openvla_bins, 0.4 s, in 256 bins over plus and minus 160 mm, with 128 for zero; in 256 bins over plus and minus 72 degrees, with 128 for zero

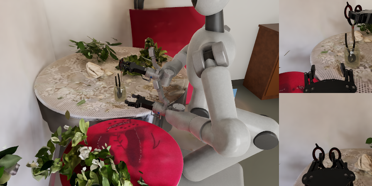R -91 -161 1182, -95 -31 -1, 16 -53 83, 25. L -44 32 1106, -89 -27 38, 46 -37 81, 70. Camera 732, 0 -85 -53

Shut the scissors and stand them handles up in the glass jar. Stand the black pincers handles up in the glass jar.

123 165 153 126 130 124 0 128 128 128 128 128 128 255
